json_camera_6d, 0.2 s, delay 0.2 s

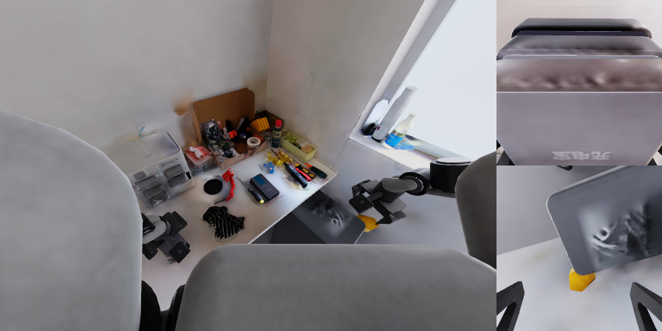R 399 150 529, 0 70 71, -34 -67 66, 89. L -276 248 540, -15 60 78, -61 57 -55, 89. Base. Camera 620, 0 -70 -71
{"right": {"position": [0.399, 0.150, 0.529], "rotation": [-0.940, 0.241, -0.241, -0.341, -0.671, 0.658], "gripper": 0.089}, "left": {"position": [-0.276, 0.248, 0.540], "rotation": [0.780, 0.560, -0.279, -0.607, 0.570, -0.554], "gripper": 0.089}, "base": [0.000, 0.000, 0.000]}

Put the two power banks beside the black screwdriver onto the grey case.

{"right": {"position": [0.399, 0.150, 0.529], "rotation": [-0.940, 0.241, -0.241, -0.341, -0.671, 0.659], "gripper": 0.089}, "left": {"position": [-0.271, 0.224, 0.511], "rotation": [0.774, 0.560, -0.295, -0.616, 0.560, -0.554], "gripper": 0.090}, "base": [0.000, 0.000, 0.000]}
